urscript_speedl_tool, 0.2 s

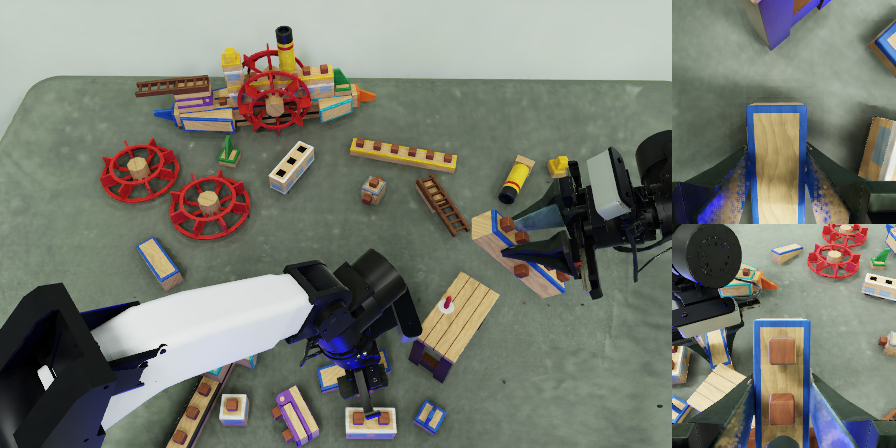R 205 503 341, -85 51 12, 14 0 99, 31. L 41 688 256, 25 97 6, 23 0 -97, 31. Camera 708, 0 81 58, 100 0 0

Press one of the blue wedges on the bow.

speedl(in_tool([-0.011, 0.011, -0.003, -0.08, 0.00, 0.38]), a=5) # right
rq_move(255) # right
speedl(in_tool([0.032, -0.005, -0.111, 0.01, -0.01, -0.03]), a=5) # left
rq_move(255) # left
